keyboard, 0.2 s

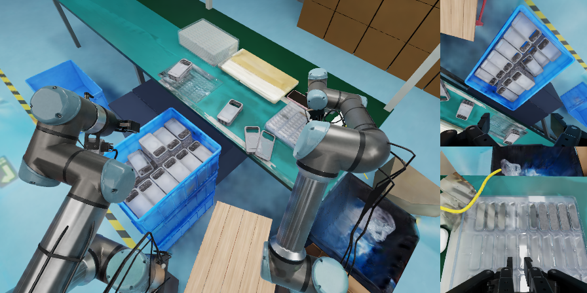R 508 970 744, 24 94 -24, -71 0 -71, 20. L -293 618 465, 4 88 48, -100 1 6, 88. Camera 1039, 2 84 55, 100 -3 0

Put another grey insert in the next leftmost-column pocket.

R> d13 f2 s31
